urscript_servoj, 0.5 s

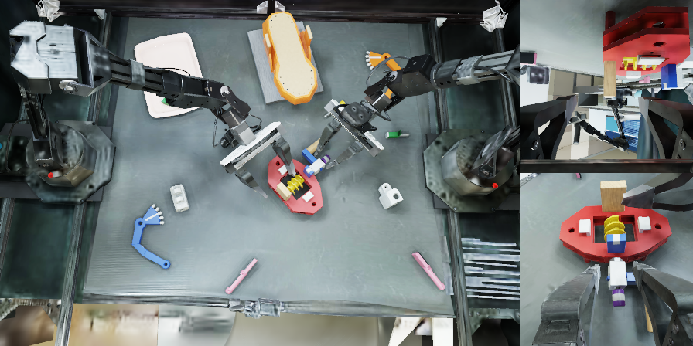R joints -33 4 52 84 57 -140, 4 -123 73, -59 63 -50, 74 67 -2, 32. L joints 14 19 24 -84 50 -56, -61 -19 91, -66 -56 -50, 65 -76 -2, 69. Camera -284 22 937, 28 0 -96, 2 -100 1
servoj([-0.5784, 0.0669, 0.9093, 1.4731, 0.9990, -2.4355]) # right
rq_move(138) # right
servoj([0.2437, 0.3401, 0.4168, -1.4722, 0.8700, -0.9737]) # left
rq_move(1) # left

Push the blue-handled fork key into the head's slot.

rq_move(137) # right
servoj([0.2142, 0.3894, 0.3893, -1.5153, 0.8533, -0.9518]) # left
rq_move(0) # left
